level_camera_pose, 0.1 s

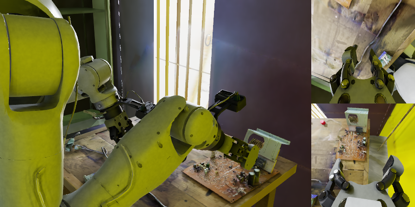R 196 392 681, 59 59 56, 69 -1 -72, 121. L -76 463 819, 42 90 -10, -35 6 -93, 32. Camera 553, 0 36 93, 100 0 0
R549598420559559556569499428121 L481616455542590490465506407032

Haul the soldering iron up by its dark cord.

L482619449536593489455507411033
